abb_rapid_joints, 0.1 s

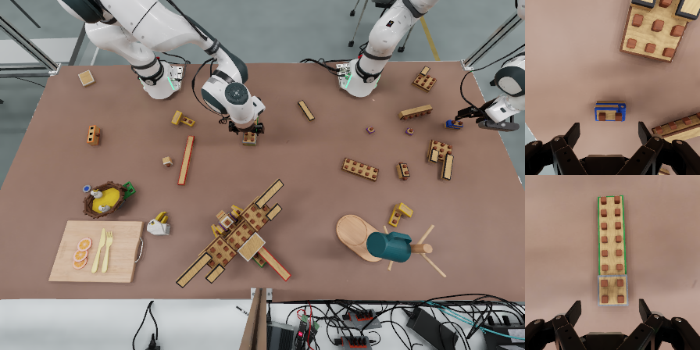R joints 25 27 29 -117 -5 135 -120, 314 -54 84, -20 1 -98, 8 100 -1, 90. L joints 49 14 5 -132 19 139 49, 251 956 81, -26 4 -97, -17 -99 0, 89. Camera 827 28 939, -34 -2 -94, 0 100 -2
T_ROB_R: MoveAbsJ [25.0,27.1,28.8,-116.6,-4.8,134.9,-120.1], vmax, fine, tool0;
T_ROB_R: g_MoveTo 89.6;
T_ROB_L: MoveAbsJ [48.6,14.4,5.3,-131.9,18.6,139.4,48.9], vmax, fine, tool0;
T_ROB_L: g_MoveTo 89.2;

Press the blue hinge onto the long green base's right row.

T_ROB_R: MoveAbsJ [25.1,27.2,28.8,-116.4,-4.7,134.9,-120.1], vmax, fine, tool0;
T_ROB_R: g_MoveTo 86.6;
T_ROB_L: g_MoveTo 89.5;
